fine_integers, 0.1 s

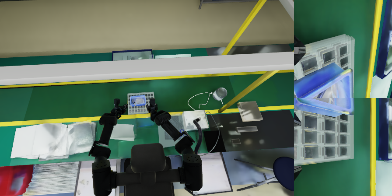R 572 -76 79, 71 0 -70, 1 -100 1, 64. L 588 170 62, 64 -44 -63, -30 -90 31, 0. Camera 76 -2 1376, 40 -2 -91, -6 -100 0
57218,-7618,7880,28938,209,12079,6442,58786,17044,6192,25053,-2266,10382,0

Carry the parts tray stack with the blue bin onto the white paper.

56301,-4964,8887,29291,360,12407,2414,57831,16071,6776,24698,-2436,10291,0
